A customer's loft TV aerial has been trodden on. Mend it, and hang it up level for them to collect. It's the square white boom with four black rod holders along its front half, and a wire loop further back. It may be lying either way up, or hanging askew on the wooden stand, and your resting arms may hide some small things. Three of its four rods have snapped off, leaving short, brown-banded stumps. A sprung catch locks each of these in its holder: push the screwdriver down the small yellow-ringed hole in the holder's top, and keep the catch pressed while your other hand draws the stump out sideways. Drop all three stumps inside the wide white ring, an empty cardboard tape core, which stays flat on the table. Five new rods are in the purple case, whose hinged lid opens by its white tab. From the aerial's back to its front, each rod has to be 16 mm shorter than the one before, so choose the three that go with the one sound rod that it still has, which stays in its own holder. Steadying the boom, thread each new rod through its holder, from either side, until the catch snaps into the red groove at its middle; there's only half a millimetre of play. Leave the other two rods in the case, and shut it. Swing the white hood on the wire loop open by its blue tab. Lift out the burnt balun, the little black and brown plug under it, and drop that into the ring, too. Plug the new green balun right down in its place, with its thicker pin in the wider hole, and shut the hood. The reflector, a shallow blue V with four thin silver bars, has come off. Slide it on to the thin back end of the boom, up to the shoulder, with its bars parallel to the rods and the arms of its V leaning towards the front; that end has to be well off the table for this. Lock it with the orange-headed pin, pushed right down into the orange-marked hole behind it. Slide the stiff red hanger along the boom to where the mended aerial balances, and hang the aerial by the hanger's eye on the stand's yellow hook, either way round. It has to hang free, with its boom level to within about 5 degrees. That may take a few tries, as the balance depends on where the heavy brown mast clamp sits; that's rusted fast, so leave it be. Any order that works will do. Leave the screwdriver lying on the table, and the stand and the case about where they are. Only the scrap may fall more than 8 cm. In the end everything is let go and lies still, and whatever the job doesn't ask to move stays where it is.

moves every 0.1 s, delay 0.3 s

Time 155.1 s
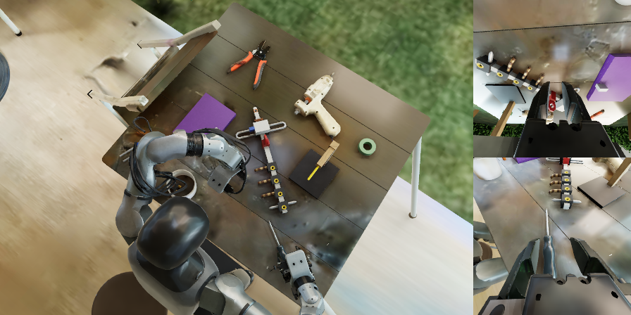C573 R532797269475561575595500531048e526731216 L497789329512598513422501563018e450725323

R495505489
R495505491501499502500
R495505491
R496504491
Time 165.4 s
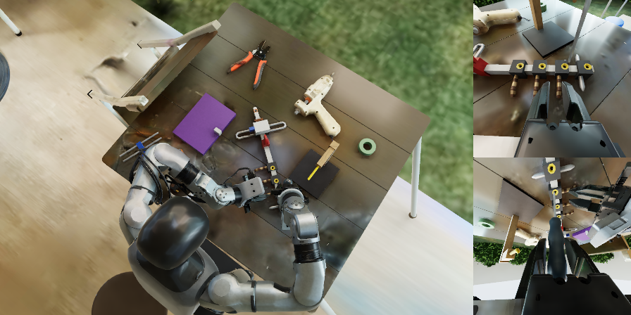C573 R529773312499582558400500499027e534732244 L519802313581555520524501403018e446759328

R497492503 L500499498
R497492503
R497492503
R497492503
R497492503
R497494503
R498497502
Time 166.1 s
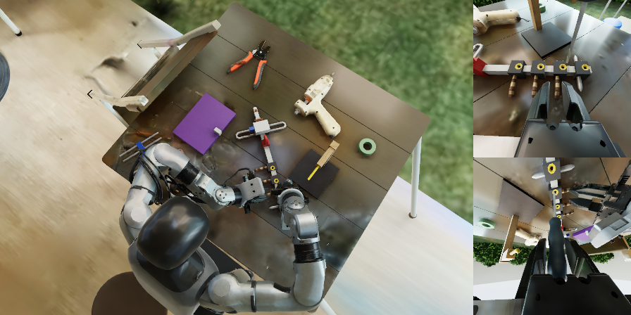C573 R529772312499581558400500499027e534732244 L520802313581555520524500403018e446760328

R499498501e500500500
Re500500500
Re500499500
Re500499500
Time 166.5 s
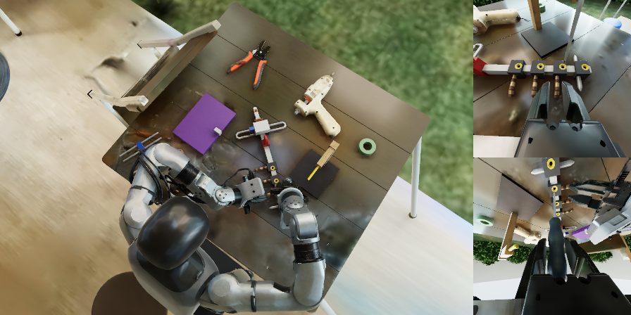C573 R529771313499581559400500498027e534732244 L519802312581555520524500403018e446760328

hold
hold
hold
hold
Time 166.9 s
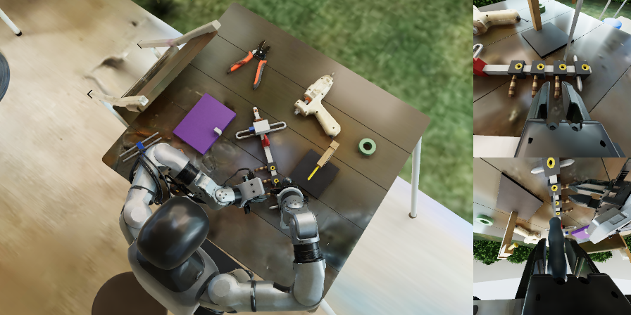C573 R529771313499581559400500498027e534732244 L519802313581555520524500403018e446760328

R500502501 L505505500500500499500
R499503501 L510509499501500497500
R499505501 L510513501
R499506500 L506513502
R498505500 L502510502
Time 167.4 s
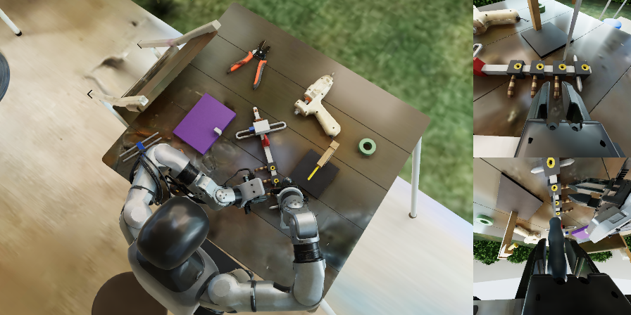C573 R529771313499580559400500498027e534732244 L520803312582554520524499403018e447760327

R499506500 L501505501
R499508499 L500502500
R499510499 L500502499
R500509500 L500502499
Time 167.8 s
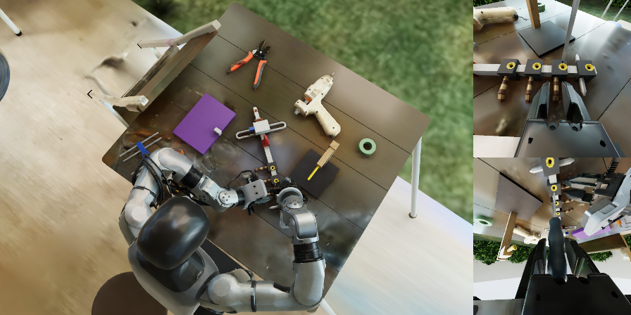C573 R529772314499580560400500498027e534732244 L522806313583552521524500403018e448764326

R501509500 L500502499500501500482
R501509500 L500502499500501500482
R500507500 L500502499500501500493
R500505500 L500502499500500501494
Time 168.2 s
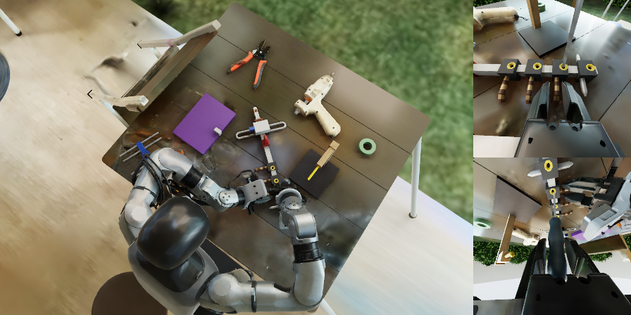C573 R528774313498581559400499498027e535733244 L523806313583552521524500403013e448764326

R500505500 L499502499500500501494
R500505500 L499502499
R500505499 L500502499
R500505499 L500502498
